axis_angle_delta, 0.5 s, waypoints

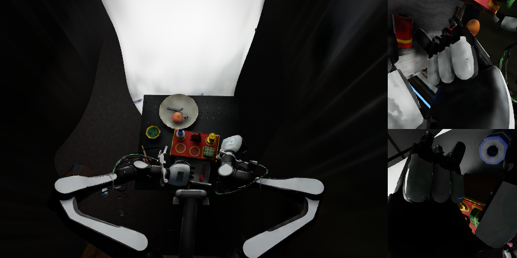R 374 -191 64, -1 -3 -100, -99 12 0, 59, tips 39 113 70, 43 32 80, 23 76 1, 39 72 -12, 53 71 -25. L 302 73 29, -6 1 -100, -12 -99 0, 26, tips 34 -98 75, 36 -50 83, 15 -76 10, 30 -76 -4, 44 -76 -15. Camera 64 6 1184, 37 0 -93, 3 -100 1

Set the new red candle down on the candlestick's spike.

right gripper: 6.5; thumb: 0.0 -0.1 0.0; index: 0.0 0.0 0.0
left position: -0.1 0.2 -0.6; rotation: 0.68 0.69 0.25 0.2; gripper: 0.0; thumb: 0.0 0.4 -0.1; index: 0.0 -0.4 -0.2
